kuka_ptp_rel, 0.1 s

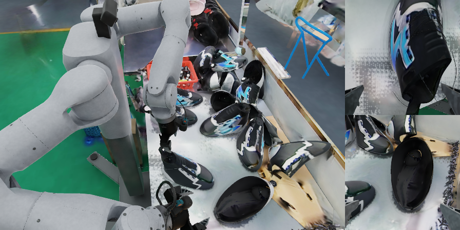R joints 6 49 -34 -119 51 6 33, 253 -407 204, 77 29 -58, 35 -94 0, 82. L joints 170 97 -157 -109 -174 -3 64, 211 -137 160, 14 -6 -99, -41 -91 0, 82. Camera 141 -603 850, 11 66 -74, 99 -16 0

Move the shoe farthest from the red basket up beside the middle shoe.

L: PTP_REL {A1 0.10, A2 0.58, A3 -0.13, A4 0.62, A5 0.00, A6 0.08, A7 0.08}
L: GRIP(82.6)
